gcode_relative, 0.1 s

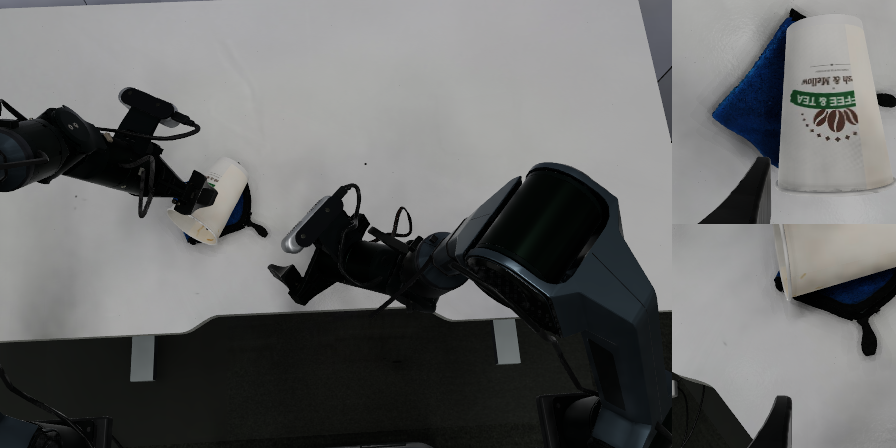R 245 29 125, 36 64 -68, 76 -62 -18, 79. L 337 186 158, 15 -35 -93, -51 -83 23, 98. Camera 15 -14 942, 31 -2 -95, -5 -100 0

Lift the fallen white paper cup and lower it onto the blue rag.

M2
